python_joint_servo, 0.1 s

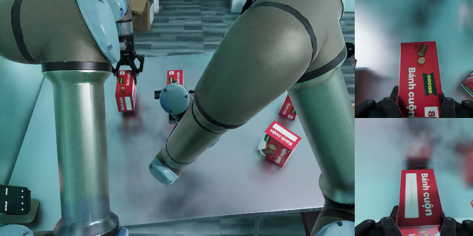R joints -37 -127 -123 11 55 44, 580 2 100, 71 0 -71, 0 100 0, 57. L joints -89 -137 -70 -88 90 2, 644 182 101, -42 0 -91, 0 100 0, 57. Camera -107 -5 859, 60 0 -80, 0 -100 -1
right.servo_j([-0.640, -2.225, -2.151, 0.193, 0.964, 0.775])
right.gripper.move(0.057)
left.servo_j([-1.549, -2.393, -1.215, -1.538, 1.572, 0.032])
left.gripper.move(0.057)

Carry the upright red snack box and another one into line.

right.servo_j([-0.636, -2.268, -2.146, 0.226, 0.962, 0.779])
right.gripper.move(0.017)
left.servo_j([-1.549, -2.419, -1.214, -1.524, 1.572, 0.032])
left.gripper.move(0.017)
